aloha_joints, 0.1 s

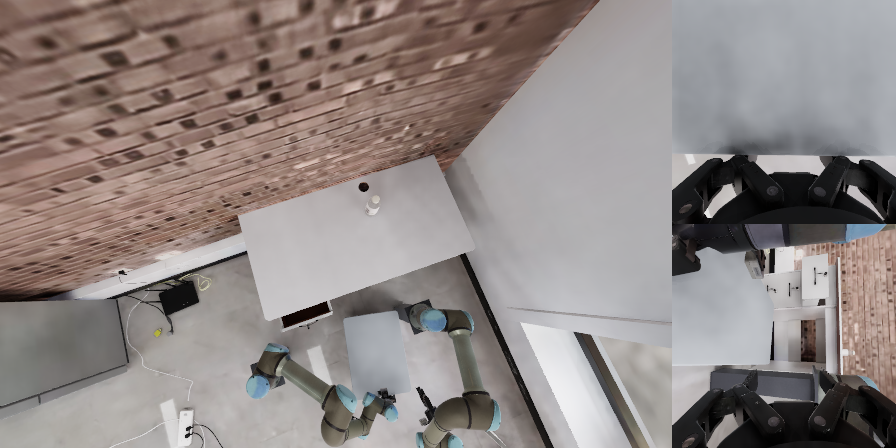R joints 247 -32 83 -65 -119 264, -373 -320 466, 97 12 -21, 21 2 98, 88. L joints -45 -21 79 -149 -93 57, -418 -107 253, -4 1 -100, -20 -98 -1, 88. Camera 303 -39 2309, 22 -8 -97, -33 -94 0
[-0.794, -0.369, 1.378, -2.601, -1.615, 0.987, 1.00, 4.310, -0.558, 1.447, -1.141, -2.080, 4.607, 1.00]

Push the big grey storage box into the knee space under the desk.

[-0.724, -0.395, 1.441, -2.629, -1.599, 1.032, 1.00, 4.310, -0.558, 1.447, -1.141, -2.080, 4.607, 1.00]
